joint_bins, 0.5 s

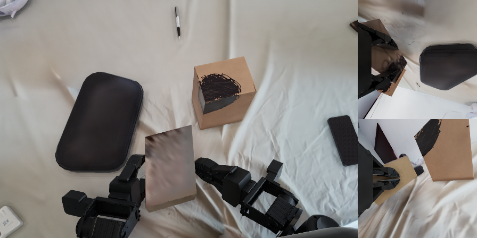R joints 30 -15 11 -111 -115 21 -13, 330 -50 111, 70 61 -36, -53 10 -85, 5. L joints 22 26 -23 -125 112 -9 43, 353 91 111, 61 -41 -68, 70 -13 70, 66. Camera 151 45 904, 37 -9 -92, -23 -97 0

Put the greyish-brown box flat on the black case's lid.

104 137 165 117 136 72 112 13 94 148 151 141 172 154 147 178
